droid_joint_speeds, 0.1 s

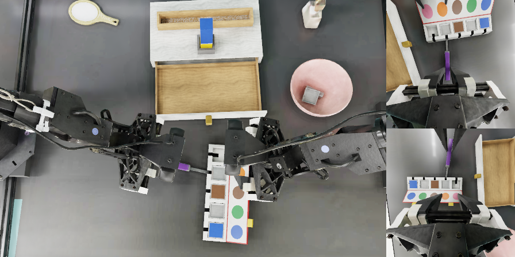R joints 12 4 38 -21 20 32, -56 -74 69, 3 49 -87, 100 -5 1, 43. L joints -7 9 41 -3 17 6, -52 85 29, -7 -40 -91, -98 18 0, 14. Camera -164 -9 804, 23 4 -97, 3 -100 -4

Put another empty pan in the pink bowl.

[-0.03, 0.24, -0.08, -0.29, -0.16, 0.32, 0.33, -0.03, 0.03, -0.02, 0.05, -0.01, -0.13, 1.00]
